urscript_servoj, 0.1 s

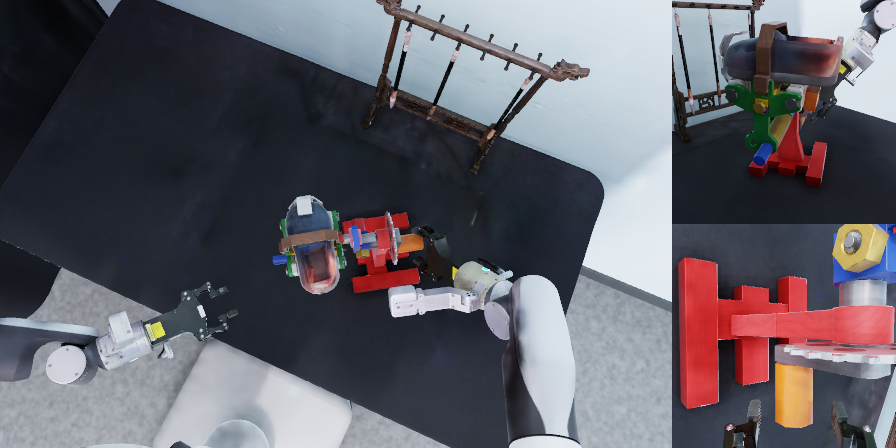R joints 89 42 -119 -64 15 -33 27, 555 -150 111, 25 62 -74, 63 48 61, 56. L joints -6 73 74 -127 -33 -22 30, 291 113 138, 78 -58 -23, -59 -81 1, 37. Camera 321 -96 1029, 21 11 -97, 48 -88 0
servoj([1.5547, 0.7341, -2.0748, -1.1113, 0.2533, -0.5721, 0.4690]) # right
rq_move(47) # right
servoj([-0.0998, 1.2817, 1.2931, -2.2119, -0.5752, -0.3857, 0.5179]) # left
rq_move(120) # left

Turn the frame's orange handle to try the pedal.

servoj([1.5325, 0.7025, -2.0747, -1.0784, 0.2483, -0.5787, 0.4536]) # right
rq_move(51) # right
rq_move(115) # left
